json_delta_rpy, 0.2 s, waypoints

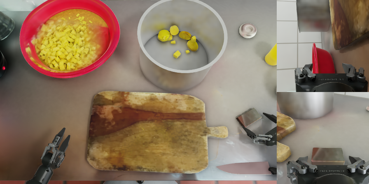R 348 -431 23, 71 42 -57, 51 -86 0, 101. L 282 255 99, 92 -35 -17, -16 6 -99, 75. Camera 152 1 873, 34 1 -94, 0 -100 -1

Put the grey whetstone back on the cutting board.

{"right": {"position": {"x": 11.2, "y": 6.9, "z": -8.1}, "rotation": {"roll": 0.0, "pitch": 0.0, "yaw": 0.2}, "grip": 1.00}, "left": {"position": {"x": 0.1, "y": 0.0, "z": -0.1}, "grip": 0.75}}
